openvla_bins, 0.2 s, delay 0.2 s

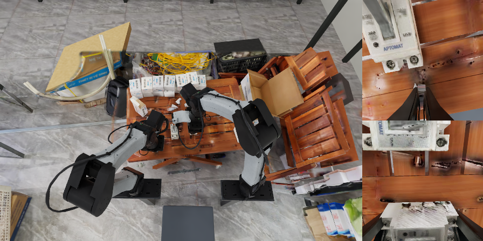R 49 25 941, -15 45 88, -11 -89 44, 68. L -118 115 906, 3 30 95, 100 7 -6, 8. Camera 883, 0 -46 -89

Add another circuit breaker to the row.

128 128 128 127 128 128 162 128 128 128 128 128 128 5
